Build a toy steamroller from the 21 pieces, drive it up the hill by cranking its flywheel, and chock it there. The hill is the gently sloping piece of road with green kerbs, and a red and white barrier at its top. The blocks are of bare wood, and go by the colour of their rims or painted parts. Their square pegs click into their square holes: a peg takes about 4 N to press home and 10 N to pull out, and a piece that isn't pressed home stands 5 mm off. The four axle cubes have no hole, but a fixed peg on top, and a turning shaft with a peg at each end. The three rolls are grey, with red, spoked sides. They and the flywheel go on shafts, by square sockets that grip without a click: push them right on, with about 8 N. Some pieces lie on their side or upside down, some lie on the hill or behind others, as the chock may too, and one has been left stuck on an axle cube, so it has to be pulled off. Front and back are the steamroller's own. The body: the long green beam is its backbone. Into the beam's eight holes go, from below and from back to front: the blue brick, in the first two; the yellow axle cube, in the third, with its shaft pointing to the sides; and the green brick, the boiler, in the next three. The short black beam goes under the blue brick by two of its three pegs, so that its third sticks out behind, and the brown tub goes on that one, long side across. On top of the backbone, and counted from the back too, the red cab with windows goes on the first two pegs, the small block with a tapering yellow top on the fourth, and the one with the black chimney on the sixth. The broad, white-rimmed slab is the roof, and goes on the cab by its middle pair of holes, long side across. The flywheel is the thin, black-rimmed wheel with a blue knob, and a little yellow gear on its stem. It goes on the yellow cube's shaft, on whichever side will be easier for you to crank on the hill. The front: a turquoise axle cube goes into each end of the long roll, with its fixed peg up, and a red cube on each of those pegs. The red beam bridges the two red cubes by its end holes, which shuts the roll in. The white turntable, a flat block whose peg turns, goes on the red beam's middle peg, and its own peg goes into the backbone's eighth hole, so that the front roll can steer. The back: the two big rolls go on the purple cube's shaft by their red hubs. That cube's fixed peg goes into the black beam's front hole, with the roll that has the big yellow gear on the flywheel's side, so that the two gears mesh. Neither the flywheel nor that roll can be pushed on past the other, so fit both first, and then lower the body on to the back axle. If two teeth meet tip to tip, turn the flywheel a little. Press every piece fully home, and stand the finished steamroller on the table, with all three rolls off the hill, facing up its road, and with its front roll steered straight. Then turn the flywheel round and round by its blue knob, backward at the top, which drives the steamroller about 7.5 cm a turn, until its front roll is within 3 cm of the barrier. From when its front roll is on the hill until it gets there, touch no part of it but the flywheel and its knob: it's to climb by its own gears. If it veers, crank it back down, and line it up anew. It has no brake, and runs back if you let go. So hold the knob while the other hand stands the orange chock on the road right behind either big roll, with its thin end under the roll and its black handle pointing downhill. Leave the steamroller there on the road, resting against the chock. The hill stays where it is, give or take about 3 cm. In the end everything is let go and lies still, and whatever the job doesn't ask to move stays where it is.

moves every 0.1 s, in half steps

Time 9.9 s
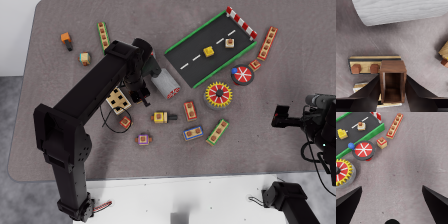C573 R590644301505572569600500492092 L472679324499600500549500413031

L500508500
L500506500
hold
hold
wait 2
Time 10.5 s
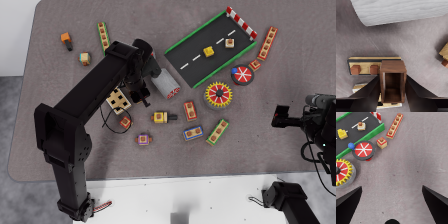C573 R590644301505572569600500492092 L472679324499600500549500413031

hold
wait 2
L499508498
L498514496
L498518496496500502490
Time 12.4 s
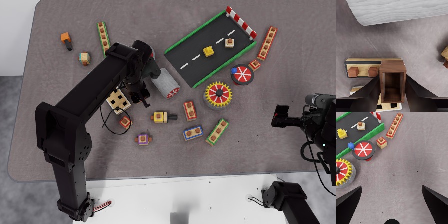C573 R590644301505572569600500492092 L472681324499600499549500413031

hold
L500500500500500500514
L500500500500500500514
L500500500500500500512
hold
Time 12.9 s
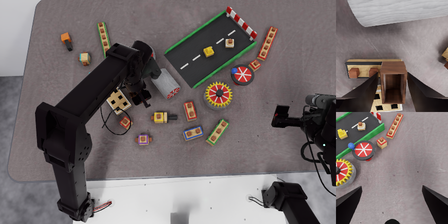C573 R590644301505572569600500492092 L472681324499600500549500413043

hold
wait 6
L501466502
R500500500501498502500 L502434504
L486436525511478500510
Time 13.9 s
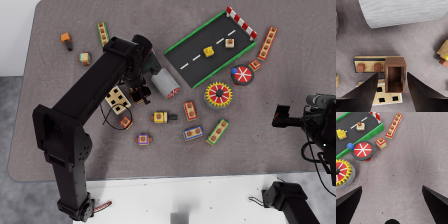C573 R590644301506572569600500491092 L473675326500600501550501414045

L471454540517456500510
L459478558523440499506
L458488567527436498500
L459494569528434495500
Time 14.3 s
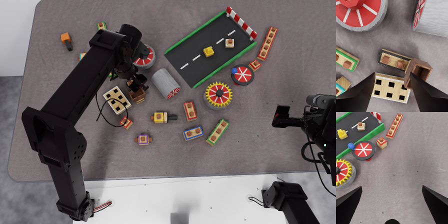C573 R590644301505572569600501492092 L466671335498599513576510436053

L457496565530434494500
L455496564529434492500
L451494565531436492500
L448492564532436489500
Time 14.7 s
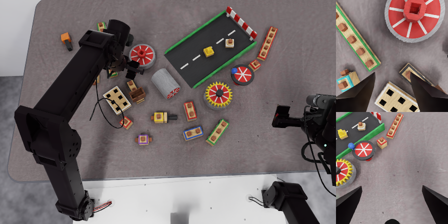C573 R590644301505572569600501492092 L458672346495596527595513472053

L448490562532436489500
L445488561533436486500
L442488560535436486500
L446504554532444487500
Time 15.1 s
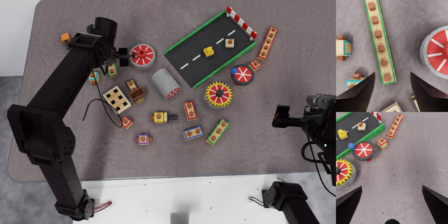C573 R590644301505572569600501492092 L448672355490591541599506512053

L452514552528452489500
L468530539519470494500
L483542528510484498500
L493528516505494502500
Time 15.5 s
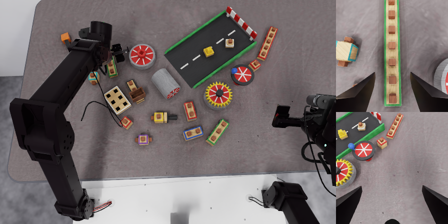C573 R590644301505572569600501492092 L443679361486588546596500528053

L494508511505496502500
L495494509505496502500
L494494507
L493496505
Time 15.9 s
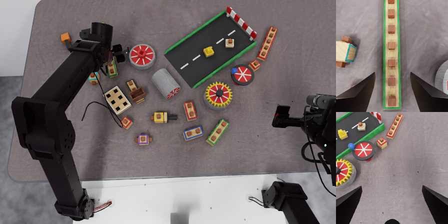C573 R590644301505572569600501492092 L443679361486587547596500529053

L493496505
L495496504
L499498503
hold
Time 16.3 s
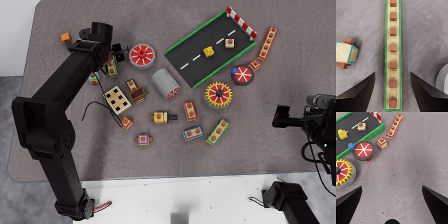C573 R590644301505572569600501492092 L443679362485587548595500530053

hold
hold
L500516504500502500500
L499528507499504498500
L500530506
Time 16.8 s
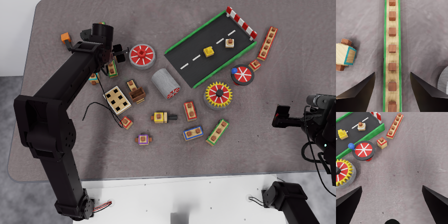C573 R590644301505572569600501492092 L443681363485586548596500529053

L502526506
L501522508
L500522506
L500520504
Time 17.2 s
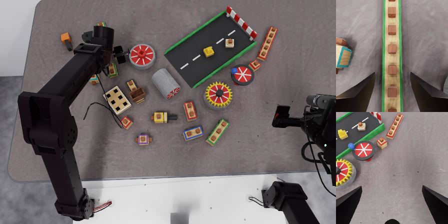C573 R590644301505572569600501492092 L443685364485587548596500529053

L502518506
L503514503
L502514504
L502514506
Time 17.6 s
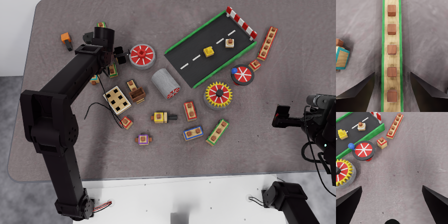C573 R590644301505572569600501492092 L442687365485587548596500529053

L502514504
L503506501
hold
L503502501499502498460
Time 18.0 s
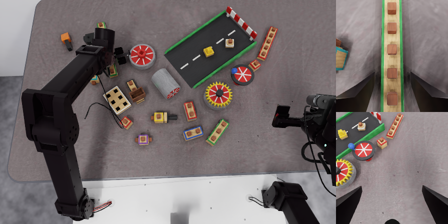C573 R590644301505572569600501492092 L442688365485587548596500529047

L503502501499502498460
L503502501499502498460
L503502501499502498470
L503502501500502500470
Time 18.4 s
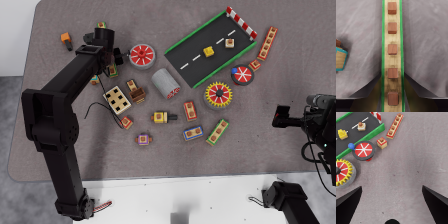C573 R590644301505572569600501492092 L442688365486587548596500529031

L502502499500500500469
hold
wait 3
R500500500500500500460 L501470502
R500500500500500500460 L499440503
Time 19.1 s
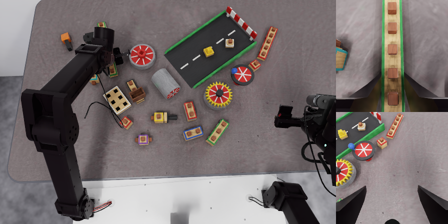C573 R590644301505572569600501492069 L443687365486587547596500528031

R483484518497502508469 L528422495502508504490
R469466536492502518489 L559418485504516509490
R449454555487504527500 L588434471502526514490
R437454562483506533500 L596448465500528517490
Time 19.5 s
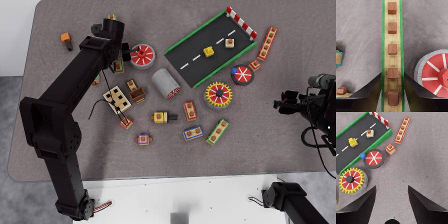C573 R583636310497575566599511492049 L455675362488586549599504517031

R423462566479508534500 L588456462503528518490
R418470564475510534500 L584458462506526519490
R411482562472512531500 L582458458506526519490
R407490559471512529500 L583460454506528519490
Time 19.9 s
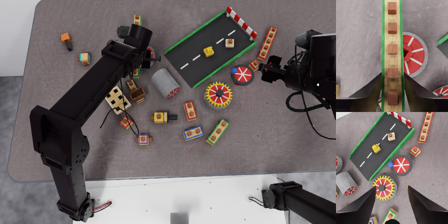C573 R566629324483581555594530486049 L473669354490584553599513498031

R405502554471512525500 L578462447506528519490
R401510549470512523500 L577462445508528519490
R396520542470514521500 L574464442508528519490
R394528537466514518500 L573464440508528519490
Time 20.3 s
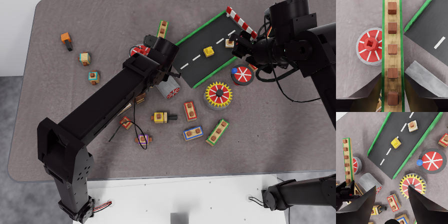C573 R546629335473586543588540475049 L489664343493582556595523479031

R393538528467514514500 L567464436510528520490
R392548520466514512500 L566464434510528520490
R405556511469514508500 L559464437511526517490
R414562507473512507500 L549466441510524515490
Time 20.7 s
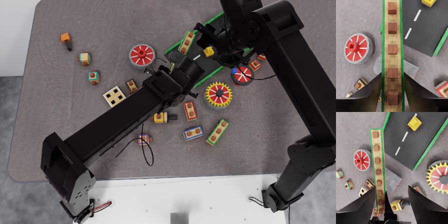C573 R525637340467590530582542462049 L503659330496579561586534462031

R446562505484508502500 L533470454509518511490
R473562507491506499500 L521474468508512510490
R493540509497504497500 L507482484507506506490
R499520507 L497486497506500504490
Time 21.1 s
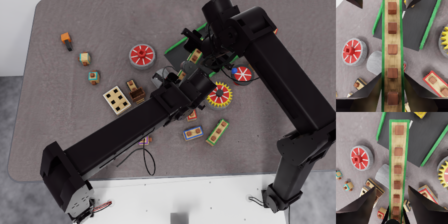C573 R520644341467591526581542458049 L508657324498578563581538455031

R503512501 L494488502
R503512501 L494486502
R504512498 L496488502
R504512498 L496488502
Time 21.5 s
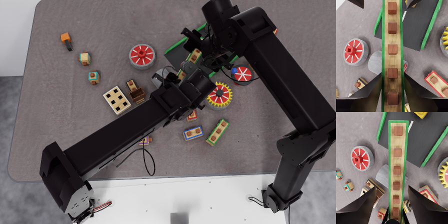C573 R520645341467591526581542458049 L507656324497577564581539456031

R504510500 L496490502
R502506499 L498494501
R502504499
hold
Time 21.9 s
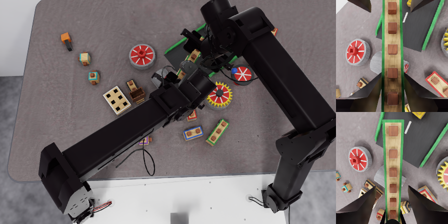C573 R520646341468591526581540457049 L507656324497576565581540457031

hold
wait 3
R495514504
R491526506
R490526508503500501500
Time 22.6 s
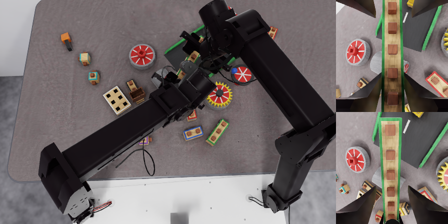C573 R520649341469592525581539457049 L507655324497576565581540457031

R490520508
R491512510
R491510510
R494506507
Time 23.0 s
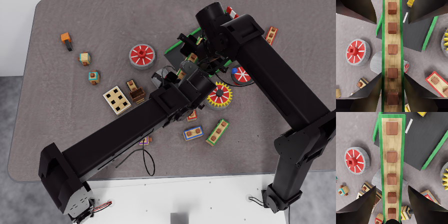C573 R518652342468591526581540457049 L507655324497576565581540457031

R495510504
R494510507
R492512507
R494512507
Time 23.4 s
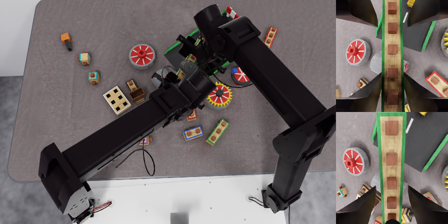C573 R517654343468591526581540457049 L507655324497576565581540457031

R496506506
R497500503
R499498503501500502460
R499498503501500502460
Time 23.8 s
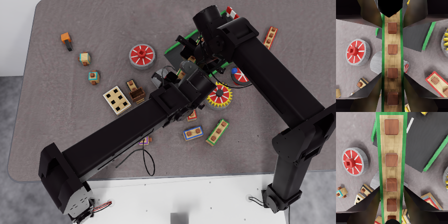C573 R517655343468591526581540457033 L507655324497576565581540457031

R499498503501500502466
R499498503501500502470
R499498503501500502470
R499498503501500502470
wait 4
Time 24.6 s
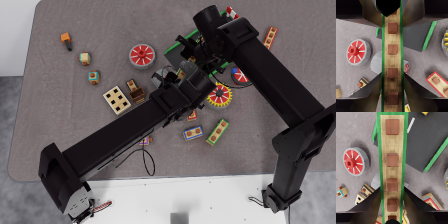C573 R517655343468591526581541458031 L507655325496576565581541457031

L502500499499500498514
L502500499499500498514
L502500499499500498512
R498500494
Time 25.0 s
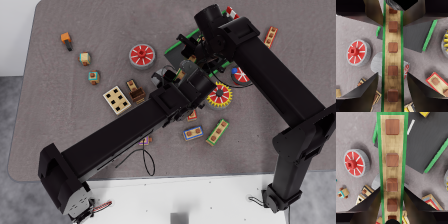C573 R517655344468591526580541457031 L507655325497576565581540457043

R498500494
R498500496
hold
hold
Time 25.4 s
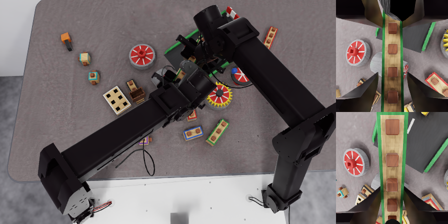C573 R517655343468591526581541457031 L507655325497576565581540457043

hold
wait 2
L498476479
L498450458
R529502501500500496490 L454438467497494493500
